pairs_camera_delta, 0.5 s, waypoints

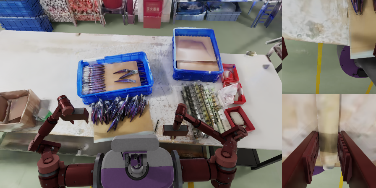R 232 313 1248, 3 57 82, 100 0 -4, 20. L -420 193 1184, 3 55 83, 100 -5 -1, 92. Camera 1221, -2 -57 -82

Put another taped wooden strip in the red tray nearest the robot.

R: position x=-1 y=-16 z=-23 rotation rx=+0.0 ry=+0.0 rz=+0.8 grip=-20
